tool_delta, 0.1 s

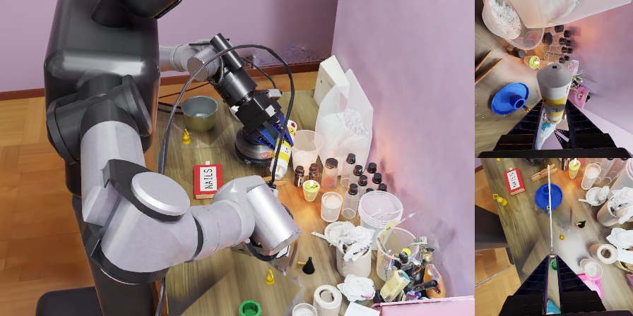R 41 948 745, 0 88 48, 98 10 -19, 17. L 118 929 1062, 66 59 -46, 56 -80 -21, 40. Camera 1110, 0 67 74, 100 0 0

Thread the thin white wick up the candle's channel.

R509503501499501500483 L502494502500502496460
